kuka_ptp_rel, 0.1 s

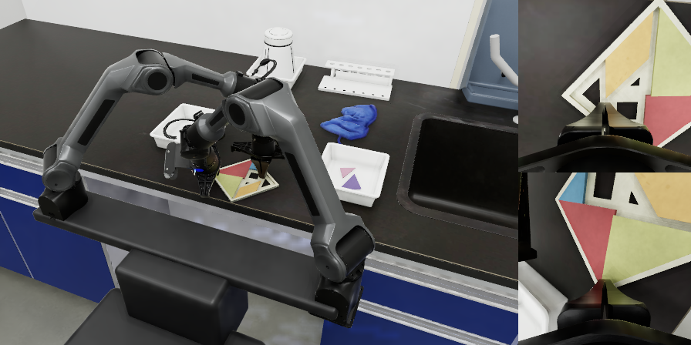R joints 70 127 -76 -57 34 7, 267 92 21, 56 14 -81, -77 -25 -58, 0. L joints -47 134 -102 1 63 -53, 311 -30 23, 0 0 -100, -9 100 0, 0. Camera -515 -365 730, 72 30 -62, 39 -92 0

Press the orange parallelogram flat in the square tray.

; hold
